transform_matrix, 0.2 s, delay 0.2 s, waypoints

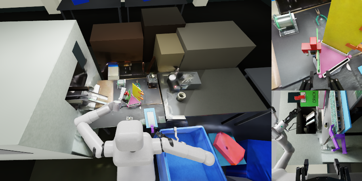R 156 -249 68, 56 83 -2, -1 -1 -100, 61. L 494 60 201, 63 -24 -74, -33 -94 2, 30. Camera -110 -30 1330, 53 -2 -85, -6 -100 -2
right matrix: 0.831 -0.010 0.556 0.156 -0.556 -0.014 0.831 -0.249 0.000 -1.000 -0.017 0.068; gripper: 0.061
left matrix: 0.702 -0.333 0.629 0.494 -0.235 -0.943 -0.237 0.060 0.672 0.018 -0.740 0.201; gripper: 0.030

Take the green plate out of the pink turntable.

right matrix: 0.829 -0.009 0.559 0.156 -0.559 -0.018 0.829 -0.249 0.002 -1.000 -0.020 0.068; gripper: 0.062
left matrix: 0.706 -0.334 0.625 0.509 -0.238 -0.942 -0.235 0.055 0.668 0.017 -0.744 0.184
